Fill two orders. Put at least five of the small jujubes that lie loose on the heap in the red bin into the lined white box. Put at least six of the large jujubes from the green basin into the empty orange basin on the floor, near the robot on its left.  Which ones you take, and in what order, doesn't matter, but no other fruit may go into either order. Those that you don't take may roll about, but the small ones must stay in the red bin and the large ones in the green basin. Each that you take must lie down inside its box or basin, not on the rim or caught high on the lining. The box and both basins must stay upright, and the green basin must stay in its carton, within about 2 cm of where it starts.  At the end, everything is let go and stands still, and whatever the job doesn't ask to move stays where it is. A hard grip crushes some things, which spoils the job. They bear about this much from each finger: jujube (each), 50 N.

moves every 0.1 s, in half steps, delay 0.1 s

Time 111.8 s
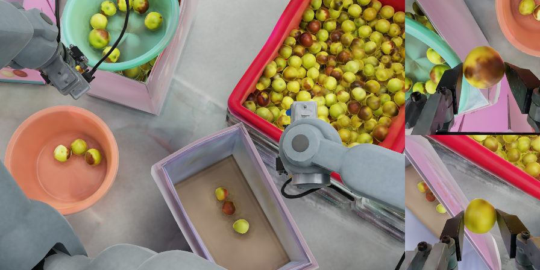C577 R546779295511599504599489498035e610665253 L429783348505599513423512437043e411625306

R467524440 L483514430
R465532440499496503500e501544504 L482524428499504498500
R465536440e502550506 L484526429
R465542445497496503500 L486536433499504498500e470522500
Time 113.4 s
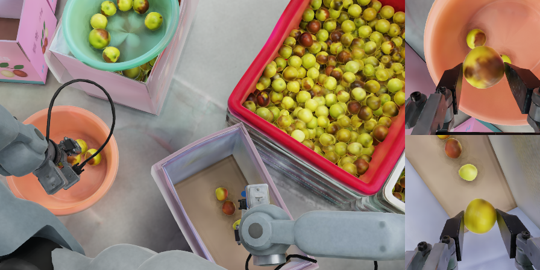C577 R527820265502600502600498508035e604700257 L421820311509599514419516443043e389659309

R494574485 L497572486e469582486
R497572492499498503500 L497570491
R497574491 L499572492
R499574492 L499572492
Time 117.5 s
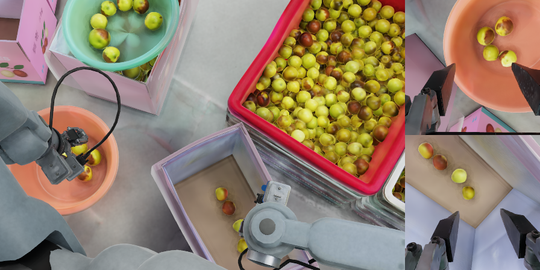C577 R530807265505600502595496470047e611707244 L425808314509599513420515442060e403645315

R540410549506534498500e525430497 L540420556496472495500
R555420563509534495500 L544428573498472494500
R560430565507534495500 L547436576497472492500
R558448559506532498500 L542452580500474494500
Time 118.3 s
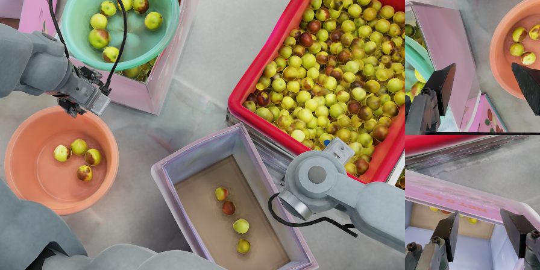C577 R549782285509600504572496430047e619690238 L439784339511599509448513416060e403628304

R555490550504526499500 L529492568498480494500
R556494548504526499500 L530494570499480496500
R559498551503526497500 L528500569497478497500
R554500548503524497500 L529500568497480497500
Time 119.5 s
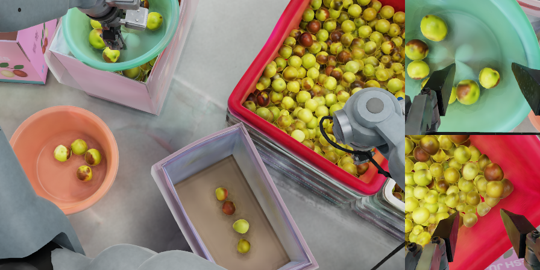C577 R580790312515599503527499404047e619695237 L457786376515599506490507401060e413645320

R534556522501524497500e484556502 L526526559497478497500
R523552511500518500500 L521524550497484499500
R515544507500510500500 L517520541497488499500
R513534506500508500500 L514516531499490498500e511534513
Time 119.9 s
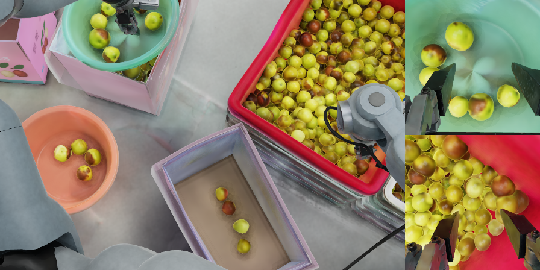C577 R586800315517598502514499401047e616703238 L463790386517598505503505400060e419652325

R512528504500506500500 L510514526500492500500e506528511
R510522503500506500500e493528492 L510512520499494498500
R508518504e493528492 L508510516499494498500
R500510500 L503506509
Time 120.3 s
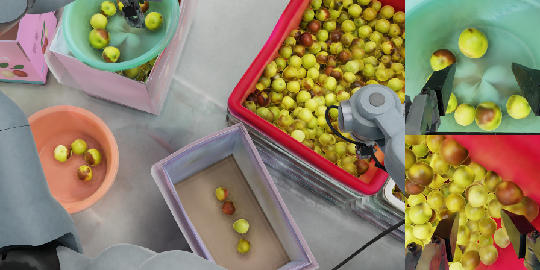C577 R588806316518598501510500400047e615707238 L465793391517598506509504400060e422657327

R503506501 L504504505
R503508501 L505504507
R504512500 L505506509
R504512500 L505508509
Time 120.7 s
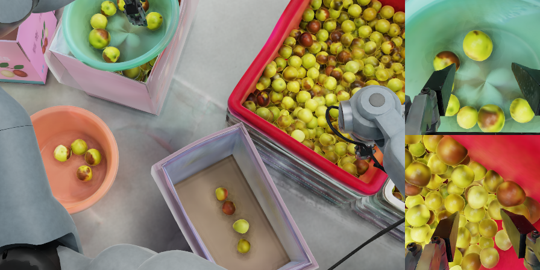C577 R588808316517599501509500400047e614709237 L465794393517598506510504401060e423659328

R505512502 L507508508
R503506501 L506504504
Re498512494 L503502503
Re498510494
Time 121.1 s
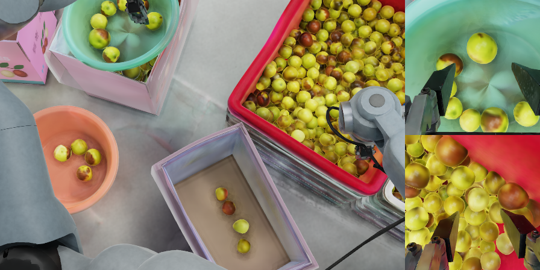C577 R589810316517599501509500400047e614710237 L466795394517598506510504401060e424660329

hold
L504500499
L504500499
hold
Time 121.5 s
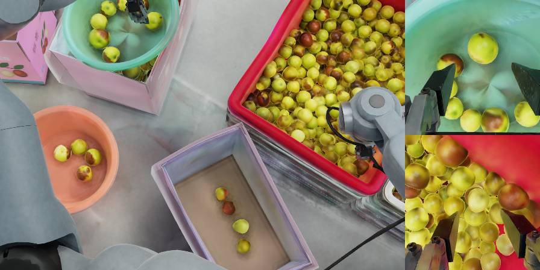C577 R589810316517598501509500400047e613711237 L466795394517598506510504401060e425660329

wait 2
R500508500502506499495 L504514499
R503518501503512501495 L508526497
R506532500504522500500 L508546499
R511540500504530500500 L510556503
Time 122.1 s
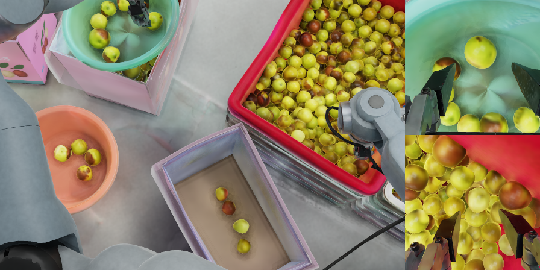C577 R589812317517599502503501400043e613713237 L467798394518598505510504401060e426663329

R508542499503518501500 L508552504
R508538499502506499500e485536488 L504538505
R508532499e485534488 L503526508
R501530497 L502522506
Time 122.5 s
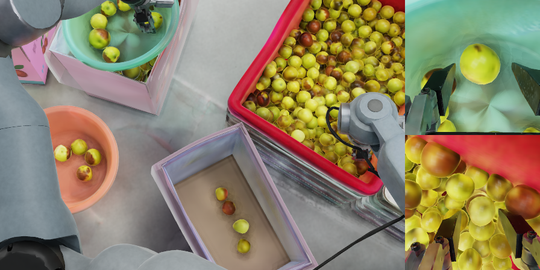C577 R591819317518598502493503400043e611718235 L469807394517598505510503401060e430669331

R504516499500502500494 L501512504500500500494
R504506500500502500494 L500504504500500500494
R503500501500500500488 L500498504500500500488
R503500501500500500488 L501498502500500500488
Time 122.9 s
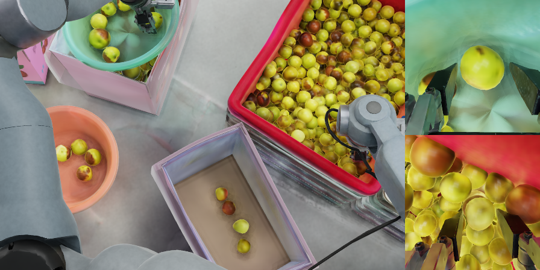C577 R591822316517599501492503400037e609720235 L469810394517598505510503401054e431671331

R503500501500500500488 L501500502500500500488
R503502501500500500488 L501500502500500500488
R503500501500500500494 L500500500500500500488
R502500499500500500494 L500500500500500500494
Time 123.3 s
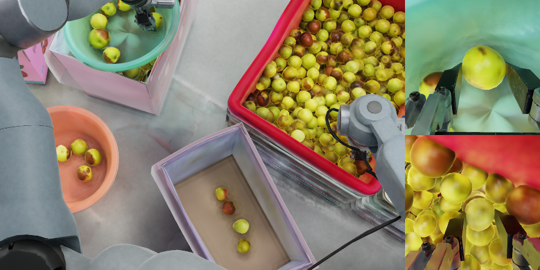C577 R591822316517599501492503400031e609720235 L469810394517598505510503401044e431671331

R500500500500500500494 L500500500500500500494
R498482501500500500504 L496480500500500500494
R494462500 L493460498500500500504
R487432500 L487432499
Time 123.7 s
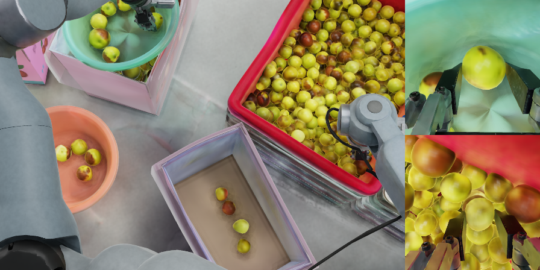C577 R591820316517599501492502400031e610719235 L469807394518598505509503400044e430669331

R483414500 L483416495
R486428503e512480498 L488430496e461454482
R489452504e508486499 L492454496e470472488
R494480500 L498482494
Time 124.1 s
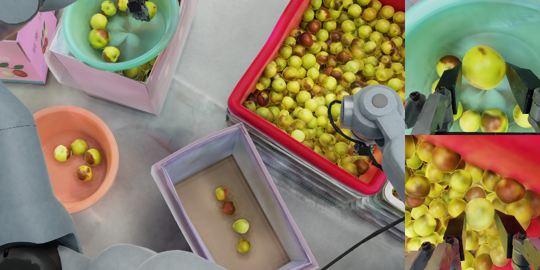C577 R589806316517599501492503400031e612715235 L466794394517598505510503401044e424660329

R497492499 L500492500
hold
hold
R491482493 L487494488
R483464489 L476488477
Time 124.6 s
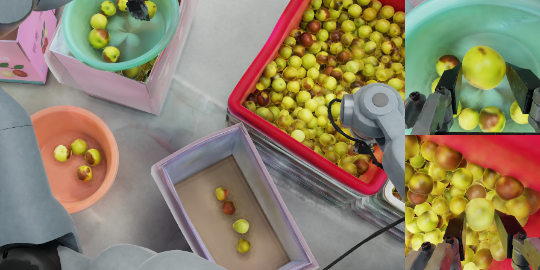C577 R588804316517599501492503400031e613714235 L466792393518598505509503400044e422659327

R472448489502490499500 L462484461
R469440486501480502500 L455482448
R472448487501480502500 L460484451499500503500
R469452486501478502500 L463484452
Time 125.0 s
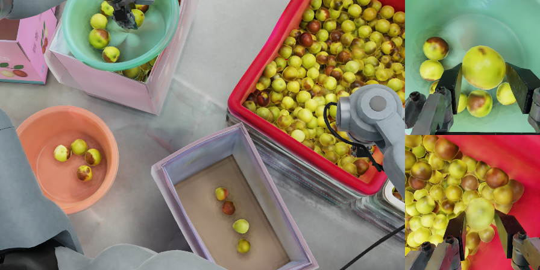C577 R583795313516599502500502400031e615710234 L459789385517598505510503401044e413654323

R461450482501472502500e517456500 L460482449499500503500
R466456483501474502500 L459486451
R461462482501474502500 L460488451499500503500e446488464
R452468475499472503500 L457486448
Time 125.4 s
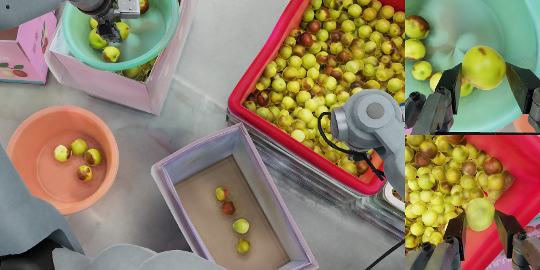C577 R576786310514599505517503401031e618703233 L451786376515599504509503400044e404650317

R455472476501474502500 L462488450499500503500
R454480474500474500500 L462488450
R447486471499470503500e503480508 L457488448
R447490473499472503500 L460492449499498503500
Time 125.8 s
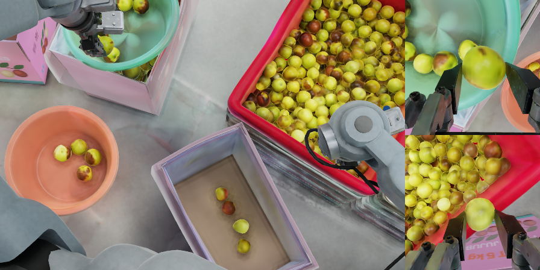C577 R567781305511599507535503406031e619700234 L443783366514599504509503400044e393648309

R450494476501474502500 L462492448
R443500472501472502500 L457490448499500503500
R448502474501474502500 L458496449e476480464
R447506471499474503500e495488517 L460498449499500503500e483474466
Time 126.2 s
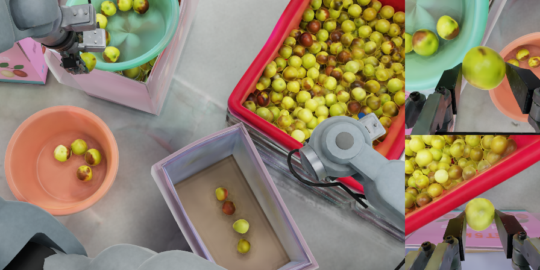C577 R557780300509599509552503415031e619698235 L434782356512599503509502400044e385646300

R442510470499472503500e494486519 L455498446
R450508474501472502500 L460500449
R450514474501472502500 L460508451499500503500
R447520471499472503500 L457514448
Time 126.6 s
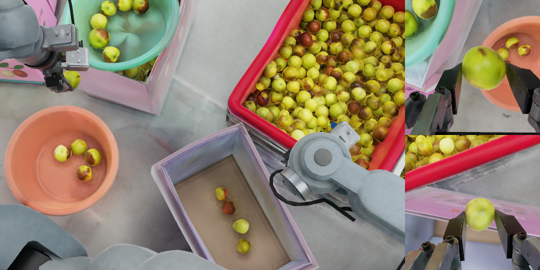C577 R546782295505599510567504426031e618697238 L426782346511599503509502400044e381642293

R447520471499474503500 L460516451497500503500
R452524473499474503500e489496523 L461524453
R449528472499470503500e486496526 L460534455499500503500
R456526474498474501500 L463534452
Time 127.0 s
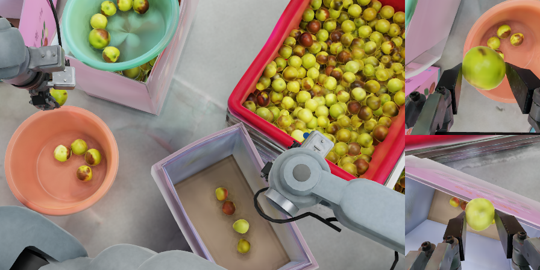C577 R536786290501599510580505440031e615698242 L418786337509600502509501400044e380639290

R457530475499474503500 L467540457499498503500
R454538474499472503500 L468548461500500504500
R460538472499476503500 L472548459
R461542476499474503500e483504523 L473550463
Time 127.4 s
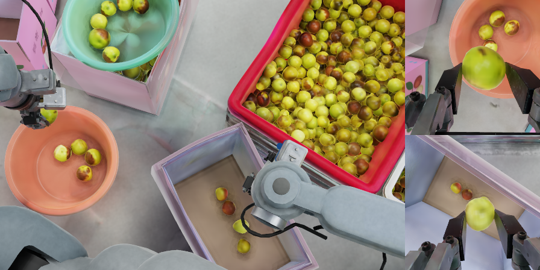C577 R528793286498599510590506456031e612700247 L412794329506600502509501400044e379642290

R462548478499472503500e482502526 L472556465497500503500
R470544481498474501500 L473554467
R477548483498476501500 L474554471
R475556484499472503500 L471560474499498503500
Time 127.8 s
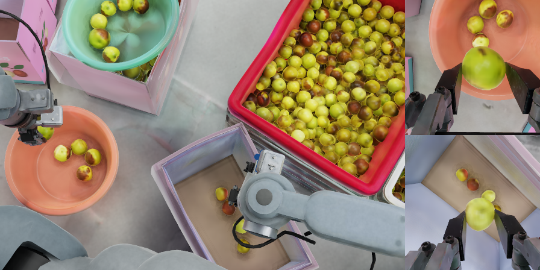C577 R520801283495599509596507474031e609702251 L407804323505600501509500400044e376649291

R479552482499476503500 L474558471
R484554485499476503500 L476558477500498504500
R483560487499472503500 L478562480
R487556488498476501500 L481558477
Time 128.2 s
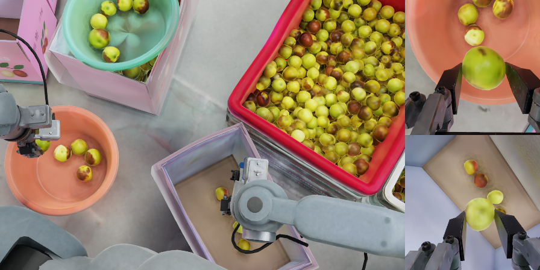C577 R516812280491599508599510493031e606706253 L403816318504600500509500400044e373659290

R490558489498476501500 L479558482499500503500
R488562492498472501500 L480564486500500504500
R492558490498476501500 L484560485
R493560492498478501500e486532497 L487560488
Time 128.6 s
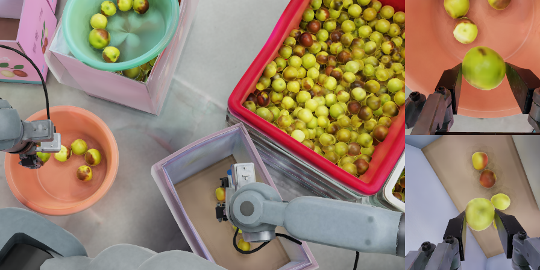C577 R513823279489599506599511511031e602710255 L400829314502600500508499400044e368673286

R495566491498476501500e484534497 L486566492
R493560492499480503500 L488562492
R496562495498490501500 L491552499
R498568494 L493548505
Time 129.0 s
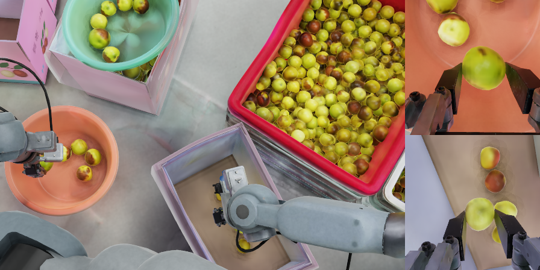C577 R511835278487599504596512526031e598715255 L398841312502600499509499400044e365687279

R497568492 L496544501
R500546494 L494530500
R499536496 L494522500
R497534499 L496520501
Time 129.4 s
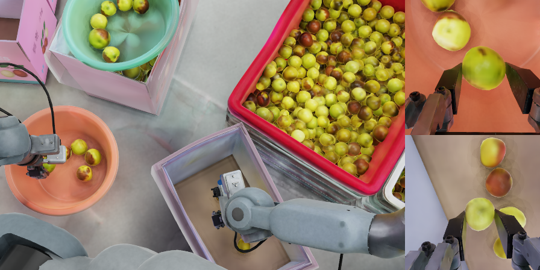C577 R511846277487599503596512526031e594720255 L397848312502600500509500400044e365697275

R499534498 L499520498
R499528498 L500516500
R499522498 L499514498
R499514498 L499510498
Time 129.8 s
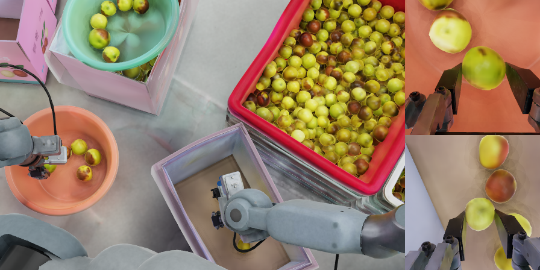C577 R511852277487599503596512526031e592723255 L397852312501600500509500400044e366700274

R499512498 L499510498
R497512499e498514490 L500510500
R497514497e498514490 L499512498
R497514499 L499512498
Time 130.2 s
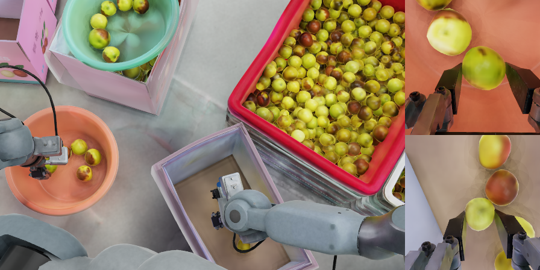C577 R511854277487599503596512527031e591725255 L397854312502600500509500400044e366703273

R500512500 L499512498
R497506499500500500514 L499506498498500501514
R497504499500500500513 L499502498498500501513
R497502499500500500510 L498500501501500502510
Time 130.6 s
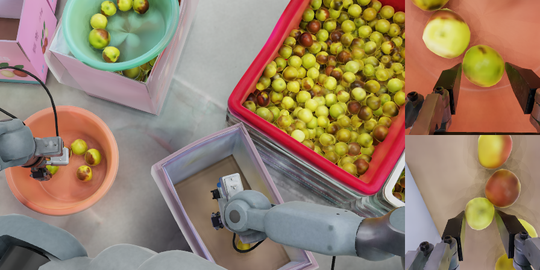C577 R511856277487599503596512526037e591726254 L398855312502600499509499400050e366704272

L497502499
hold
hold
hold
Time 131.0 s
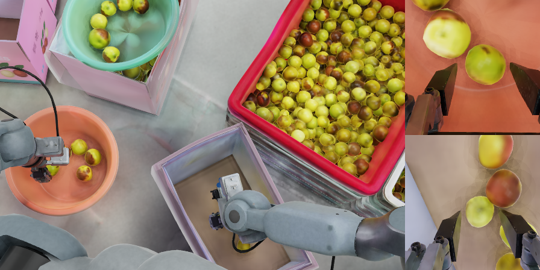C577 R511856277487599503596512526043e591726254 L397855312501600499509499400056e366704273

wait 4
R500490500 L500480500
R500482500 L500460500
R500460500 L500428504
R501442502 L506406504
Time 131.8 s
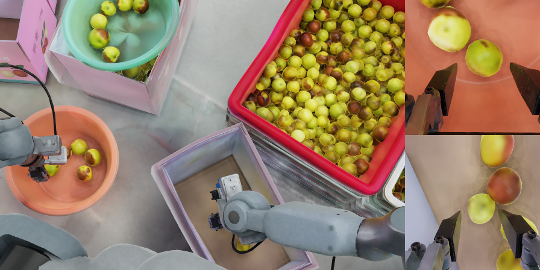C577 R511854276487599502596511526043e592725254 L397850312501600499510499401056e366698275

R499430503 L510402509498518501500
R499426503 L514412508497534503500
R504424500 L518418508497538503500
R506424500 L521418511497540503500
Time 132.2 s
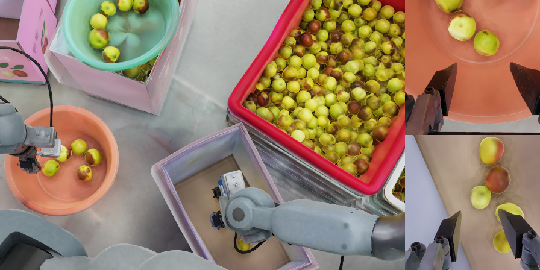C577 R511843276488599502596511526043e596720254 L397833314499600499499499400056e366679283

R508426497 L522420513497540503500
R509426497 L523420517496538501500
R515428494 L525422523497538503500e545412536
R518428496 L526422529500538504500e548416531
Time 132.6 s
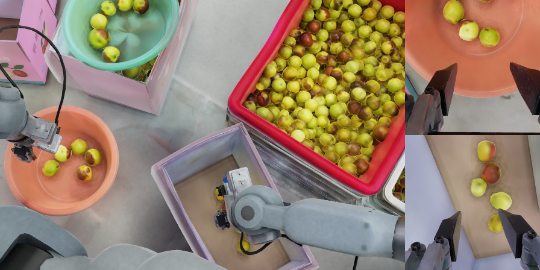C577 R514827275487599502596511526043e603711253 L401815319495600498468497405056e373659292

R521428494 L530426529497540503500
R523430494 L530428529497540503500
R528432490e533436486 L534428541499538503500
R532434488e532430484 L536430540499538503500
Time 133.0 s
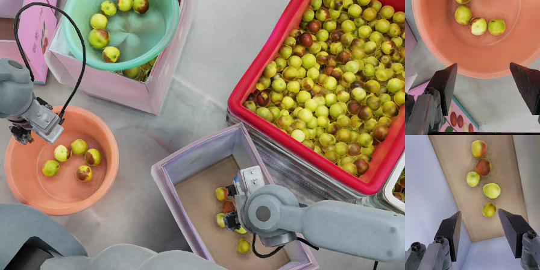C577 R519813274487599502596512526043e609702250 L406800325492600499443494418056e382645296

R536438489 L537436548499538503500
R539440485 L540442551499538503500
R537444484 L542454557500536504500
R538448486e529436464 L542464557500534504500
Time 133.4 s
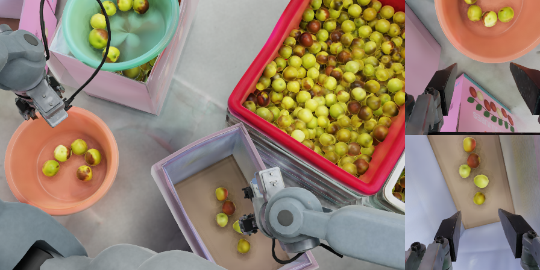C577 R527802271488599502596511526043e616690244 L414788334490599500424492436056e389636298

R524464491e516442479 L532478539499524503500
R533468490 L532486541499524503500
R539464485 L538490550497530503500
R533470490 L534490545499524503500
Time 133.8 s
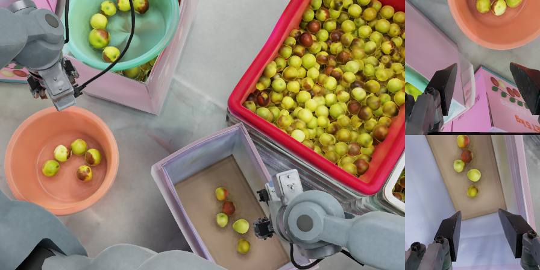C577 R533794269487599503596511526043e620680238 L421783343488599501412490453056e395635303

R533474490e513446465 L532496546501524504500e522510526
R544474486e513438455 L540500549500530504500e531516533
R543480490 L537500542499522503500
R541484489 L536506544499524503500
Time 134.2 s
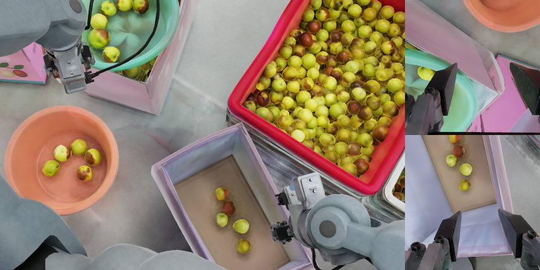C577 R541789267487599503596512526043e624671229 L428783353486599504405488470056e401636309

R548482486e511456443 L540514549497530503500
R541484491e504450460 L535510543499524503500
R543486490 L534516541499522503500
R546488487 L536526540499528503500
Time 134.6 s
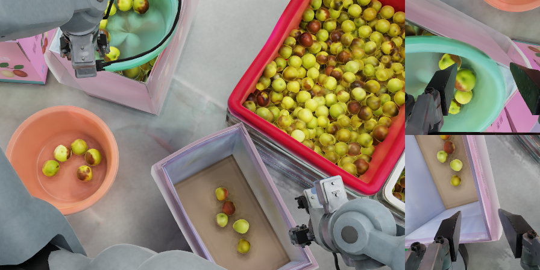C577 R550786265487599503596512526043e625665220 L435785361485599505402485487056e410639315

R539490490e503470456 L535522536499524503500
R528492494e497462480 L526524524499514503500
R524494495 L524524523500512500500
R520496497 L520524518498510501500
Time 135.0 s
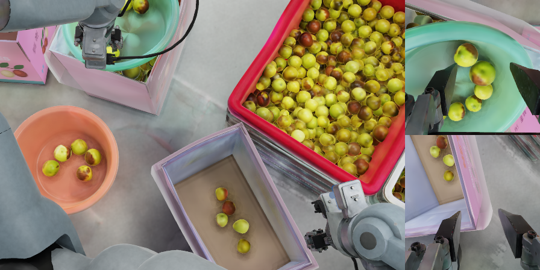C577 R557785263487599503596512527043e626660212 L441789368484598507401484502056e417642320

R514496497e492468496 L514520516499508503500
R512496498e489460506 L514514514500506500500
R512498498 L511510507
R510498498 L508510505
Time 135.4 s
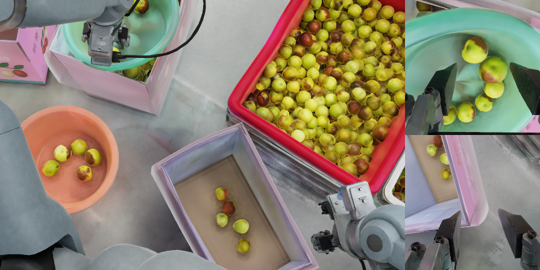C577 R559784262487599503596512526043e625655212 L443793371484598508402484506056e421646323

R506498500e488464513 L508510505
R506498500e482454521 L508510505
R510498498 L508510504
R508498499 L510510503
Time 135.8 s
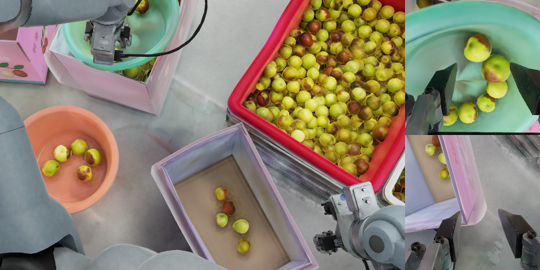C577 R561784262487599503596512526043e623650214 L444795372484598508402484506056e422647324

Re482462520 L507508502
Re482464521 L506504500
R506498498 L504502500
L504500500
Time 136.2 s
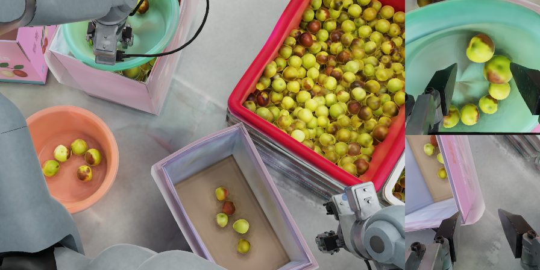C577 R562784262487599503596511527043e621645217 L445796373484598508402484507056e423648325

hold
hold
hold
hold
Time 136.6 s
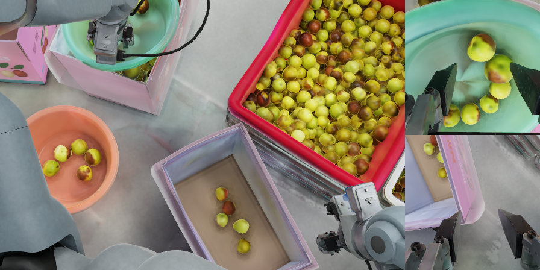C577 R562784262487599503596512526043e621645216 L445796373484598508402484507056e424648325

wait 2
L498514501
L496526500
L492546501
L491558503501502502500
